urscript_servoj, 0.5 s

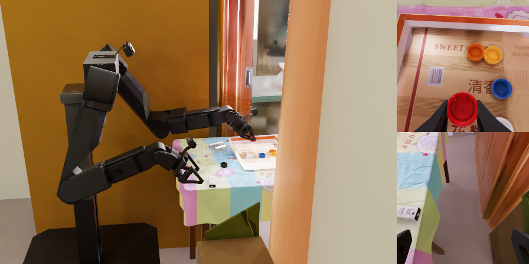R joints 18 11 -8 -128 -14 0 55, 332 -265 102, 83 1 -56, 1 -100 0, 99. L joints 37 0 -19 67 7 21 -59, 632 142 77, 68 5 -73, 8 -100 0, 28. Camera 150 -1693 791, 12 93 -34, 99 -13 0
servoj([0.3077, 0.1952, -0.1456, -2.2292, -0.2395, -0.0048, 0.9622]) # right
rq_move(1) # right
servoj([0.6463, -0.0007, -0.3298, 1.1630, 0.1203, 0.3657, -1.0377]) # left
rq_move(183) # left

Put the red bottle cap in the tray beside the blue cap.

servoj([0.7158, 0.0095, -0.3535, 0.9383, 0.2032, 0.3013, -0.8918]) # left
rq_move(210) # left
